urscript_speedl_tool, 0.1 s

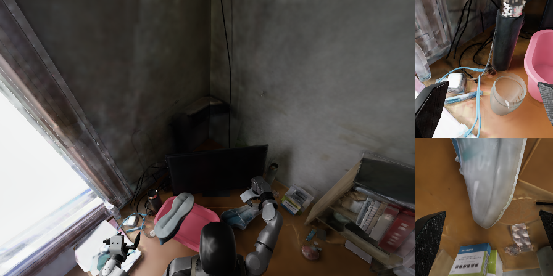R 265 964 439, 8 99 -14, -35 16 92, 82. L -358 891 259, 4 41 91, 100 -2 -3, 82. Camera 1110, 0 71 70, 100 0 0

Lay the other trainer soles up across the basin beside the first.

speedl(in_tool([0.047, 0.026, 0.061, 0.33, -0.43, 0.22]), a=5) # right
rq_move(1) # right
speedl(in_tool([0.000, 0.000, 0.000, 0.00, 0.00, 0.00]), a=5) # left
rq_move(0) # left
